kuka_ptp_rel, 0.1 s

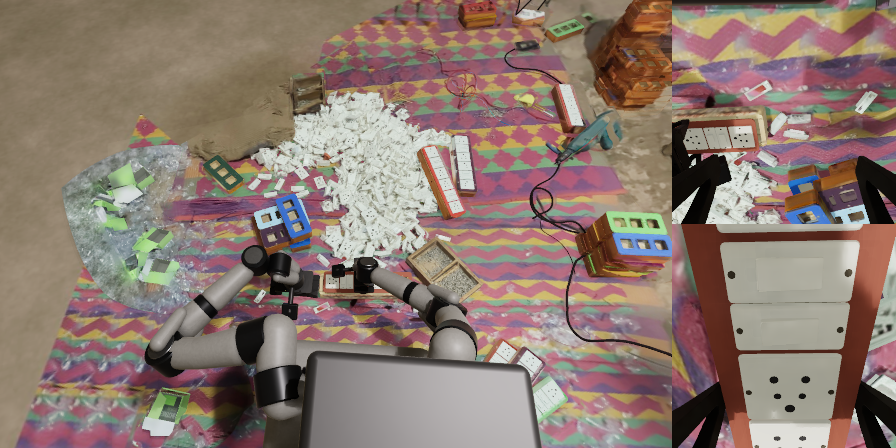R joints -34 10 -67 -71 -28 47 -58, 439 -24 64, 0 -1 -100, 100 5 0, 81. L joints -3 73 -6 -142 -24 -51 -92, 305 180 277, 1 -1 -100, 1 100 -1, 89. Camera -125 40 1434, 50 3 -86, 6 -100 0

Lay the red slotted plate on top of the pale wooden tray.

R: PTP_REL {A1 0.30, A2 -0.20, A3 0.10, A4 0.49, A5 -0.17, A6 -0.29, A7 0.22}
R: GRIP(68.2)
